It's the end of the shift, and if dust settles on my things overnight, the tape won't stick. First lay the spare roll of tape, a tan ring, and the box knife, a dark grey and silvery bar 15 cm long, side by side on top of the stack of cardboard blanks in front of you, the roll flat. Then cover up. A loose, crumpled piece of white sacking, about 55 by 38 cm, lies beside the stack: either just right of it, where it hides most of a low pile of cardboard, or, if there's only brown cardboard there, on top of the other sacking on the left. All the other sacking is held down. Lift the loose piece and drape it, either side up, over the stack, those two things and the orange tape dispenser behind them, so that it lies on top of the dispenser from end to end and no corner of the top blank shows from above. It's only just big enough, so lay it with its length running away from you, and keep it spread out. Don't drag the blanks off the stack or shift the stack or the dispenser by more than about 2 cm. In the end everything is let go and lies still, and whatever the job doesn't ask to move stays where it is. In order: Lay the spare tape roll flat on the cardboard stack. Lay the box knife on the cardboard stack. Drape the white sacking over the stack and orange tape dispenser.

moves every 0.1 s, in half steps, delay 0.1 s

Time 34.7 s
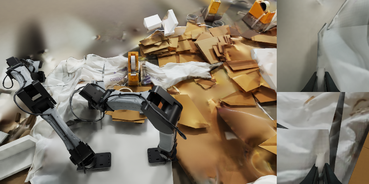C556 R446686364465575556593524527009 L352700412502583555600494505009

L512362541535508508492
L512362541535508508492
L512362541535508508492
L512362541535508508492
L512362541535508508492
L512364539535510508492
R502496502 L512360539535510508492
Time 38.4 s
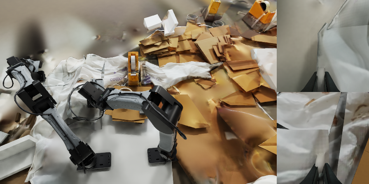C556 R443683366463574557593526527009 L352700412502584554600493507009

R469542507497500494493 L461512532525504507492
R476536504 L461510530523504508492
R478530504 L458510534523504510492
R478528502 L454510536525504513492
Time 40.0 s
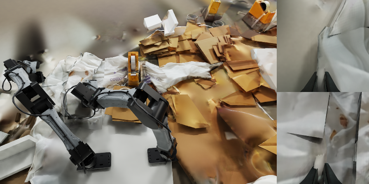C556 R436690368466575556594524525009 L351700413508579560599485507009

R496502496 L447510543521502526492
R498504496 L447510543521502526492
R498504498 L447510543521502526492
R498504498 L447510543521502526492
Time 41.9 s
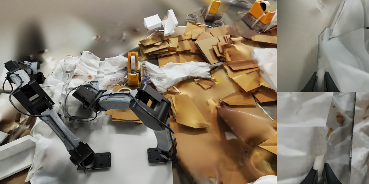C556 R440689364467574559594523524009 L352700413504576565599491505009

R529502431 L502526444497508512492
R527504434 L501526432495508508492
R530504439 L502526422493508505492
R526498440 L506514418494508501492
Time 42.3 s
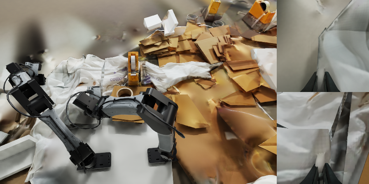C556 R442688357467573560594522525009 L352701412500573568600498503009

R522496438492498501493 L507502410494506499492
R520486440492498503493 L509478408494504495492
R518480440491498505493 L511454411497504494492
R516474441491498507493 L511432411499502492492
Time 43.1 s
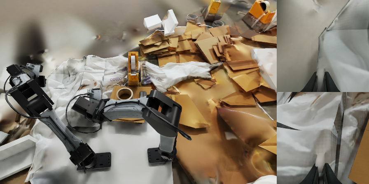C556 R444685353469572562595519525009 L353701410500573569600501498009

R513468451493498507493 L509378412509498495492
R515472451493498507493 L509378412509498495492
R515478453491498507493 L509376412509498495492
R515478453491498507493 L509378412509498495492
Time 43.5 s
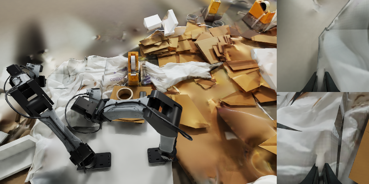C556 R444684353469571563595519525009 L353701410500573569600501498009

R515478453489498507493 L509378412509498495492
R515478453489498507493 L509378412509498495492
R515480453491498507493 L509378412509498495492
R517480453491498507493 L509378412509498495492
R517480453491498507493 L509378412509498495492
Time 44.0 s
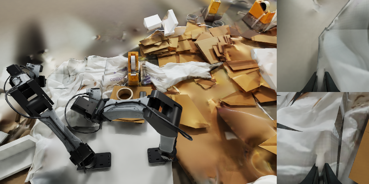C556 R444684353469571563595519525009 L353701410500573569600501498009

R517480453489498507493 L509378412509498495492
R517482453489498507493 L509378412509498495492
R515480453491498507493 L509378412509498495492
R517480453491498507493 L509378412509498495492
R500500500500500500493 L500500500500500500492
hold
R503502494 L499512492
R503500492 L495522487
R503500492 L495522487
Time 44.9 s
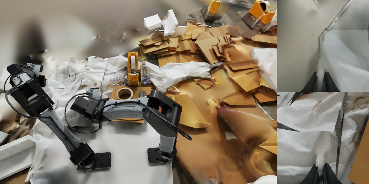C556 R444684354469571564595518526009 L353701410499573568600502499009

R503500492 L495524487
R503500490 L491524485499500494514
R503500492 L487524485499500494512
R503500492 L482526484496498496524
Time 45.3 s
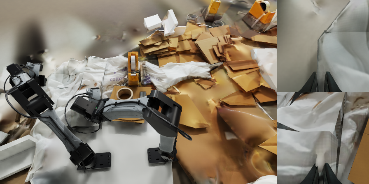C556 R444684354470571564595518525009 L353689415501564576600504495020

R501500494 L479608454475492491515
R501498494 L479692428448484481511
R501498494 L479728409432480473500
R505484492496498502493 L473714405432478477505
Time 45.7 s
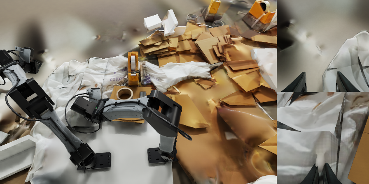C556 R444684353470571564595518525009 L356671416504558581600505492039

R509470491494498503493 L467694408435478485500
R513458491491498505493 L465690410437478488500
R519456492489498505493 L460684414439480492500
R527462495490498503493 L458686417440480494500
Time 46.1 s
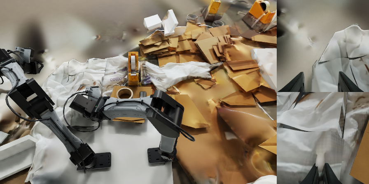C556 R443679352466573560594523526009 L358669413507563578600499492041

R533464495490500501493 L456694421440480494500
R537466494492502499493 L454704423442480494500
R537464494494502499493 L453708427442482494500
R535466491 L453710427442482492500
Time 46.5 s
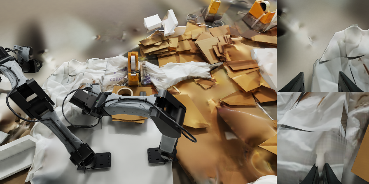C556 R444676352465575556594525525009 L358667412505563577600500493041

R535466491 L453712429444482492500
R535470493 L453712429444482492500
R535472493 L456708433446482493500
R535474493 L466700442449484489500
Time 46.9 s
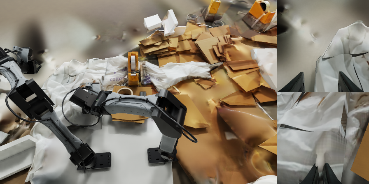C556 R444675352465576555594526524009 L356670408503567574600501495041

R531474495 L476680455455488489500
R526482497 L485650468465490490500
R524488498 L490606477475492493500
R522486498 L489560485484494498500
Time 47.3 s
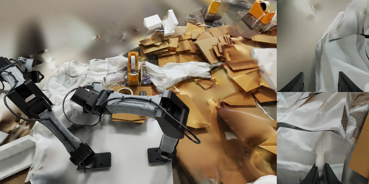C556 R446674351465576555594526524009 L354687404504577564600496498041

R520488500 L489524493492496501500
R518490500 L492508497
R518490500 L496504500
R518490502
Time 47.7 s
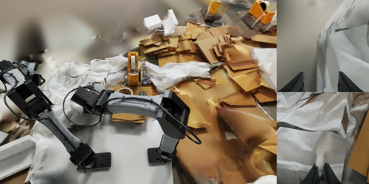C556 R446673351465576554593526524009 L353693402503581559600496501041

R518490502 L500496504
R516492502 L500494504
R516492502 L500492504
R516492504 L500492504
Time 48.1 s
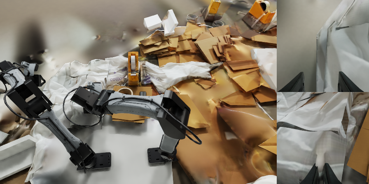C556 R446673351464576554593527524009 L353694402503581559600495501041

R516494504 L500492504
R514496503 L500492504
R514496503 L500494504
R514496503
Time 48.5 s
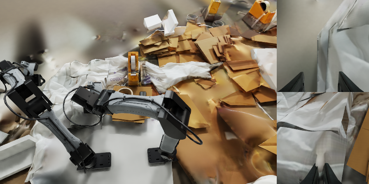C556 R447673351464576554593527524009 L353693402503580559600496501041

R514496503
R514498503
R512498503
R512500503
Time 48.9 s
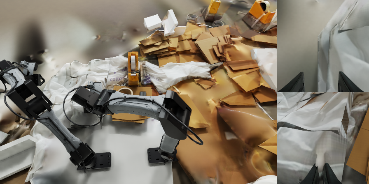C556 R447672351464576554593527524009 L353692402503580559600496501041

R512500503
R512500503
R512500505
R510500505
R510502505
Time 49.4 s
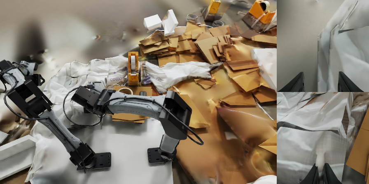C556 R447672350464576554593527525009 L353693403503580560600496500041

R510502505
R510502505
R510502505
R510502505
R510504505
R508504505
R508504505 L516522502490506503495
R508504505 L530538503481512506495
R508504505 L528542503479512508500
R508504505 L523542508483512510500
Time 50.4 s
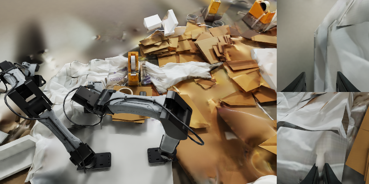C556 R447672350464576554593526525009 L356697402506584554600494498037

R508504505 L513536509489510511500
R506502503 L504526504491506509500
R504502502 L500526504493504509500
R504502502 L499526506495504508500
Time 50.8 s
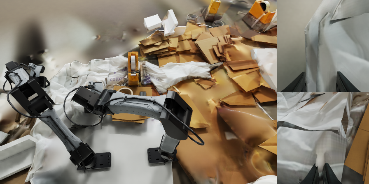C556 R448672351465576555593526524009 L357701402507586551600495495037

R504502502 L501526508497502508500
R504502502 L505524507495502506500
L510526503494502503500
L512534499494502503500
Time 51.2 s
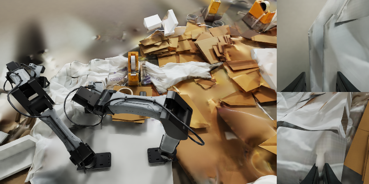C556 R448672351465576555594525524009 L356702404505585552600497495037

L510538501494502503500
L512540497492502501500
L513536495492502501500
L513532495492502501500
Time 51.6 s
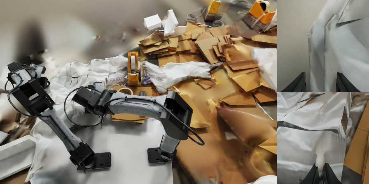C556 R448672351465576555594525524009 L356704405504585553600498495037

L513526495492502501500
L513526495492502501500
L513526495492502501500
L513524495492502501500
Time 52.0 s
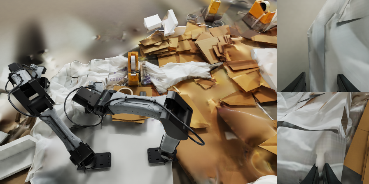C556 R448672351465576555594525524009 L356705405504585552600498495037

L513520495494502501500
L510516497
L508512497
L508510499
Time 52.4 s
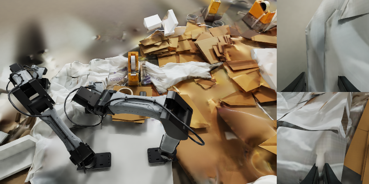C556 R448672351466576555594525524009 L357706404504586551600499494037

L508510499
L508510499
L508510499
L508510499
L508510499
L508510499
L508510499
L508510499
L508510499
L514510497
L520510498
L524510496496500500463
